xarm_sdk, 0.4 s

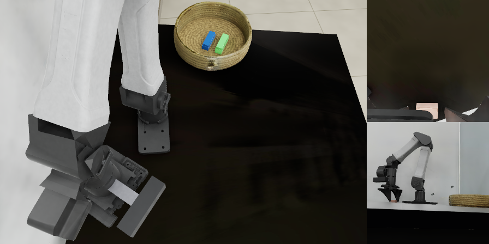R -114 -153 17, 0 0 -100, -59 -80 0, 63. Camera 46 -299 540, 4 45 -89, 100 -8 0
arm.set_servo_cartesian([-114.2, -152.8, 17.1, -179.9, 0.2, -36.5])
arm.set_gripper_position(718)

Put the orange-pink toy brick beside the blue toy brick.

arm.set_servo_cartesian([-114.4, -151.0, 15.4, -179.4, 0.7, -36.8])
arm.set_gripper_position(717)
